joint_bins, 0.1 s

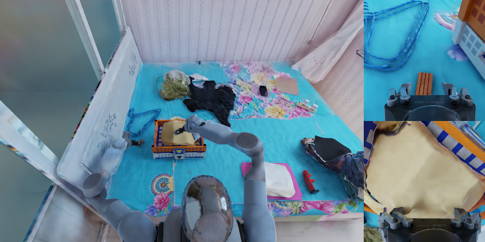R joints 44 80 -92 62 -55 32 -10, 730 72 197, 51 35 -78, -56 83 0, 94. L joints -10 -40 53 -52 -72 31 18, 733 405 54, 62 -21 -76, -32 -95 0, 63. Camera -120 66 1236, 67 -1 -74, -2 -100 0

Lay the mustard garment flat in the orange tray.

123 129 126 127 126 124 128 133 128 128 127 128 129 128 128 153
